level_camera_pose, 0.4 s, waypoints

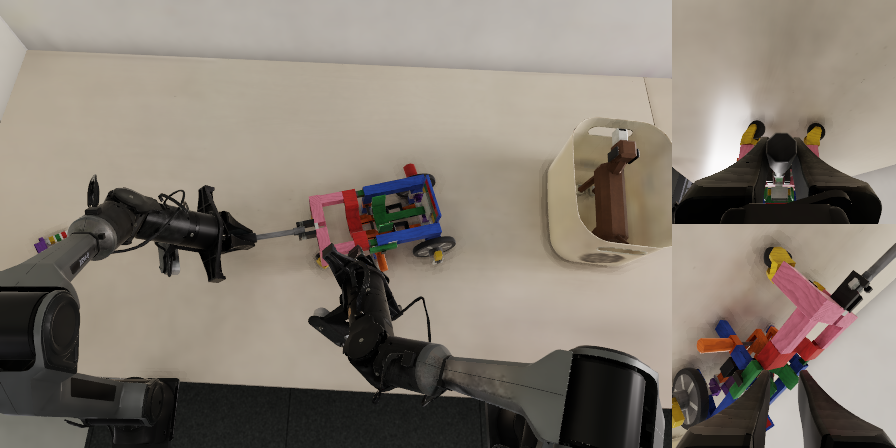R 41 751 240, -4 62 78, -67 -59 44, 19. L -155 784 284, 63 77 12, -19 1 98, 16. Camera 878, 0 93 37, 100 0 0
R510688310496562578433441544019 L461696321563577512481501598016

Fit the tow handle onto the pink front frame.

R510688310495563578432441544018 L463705322557582510481501598014
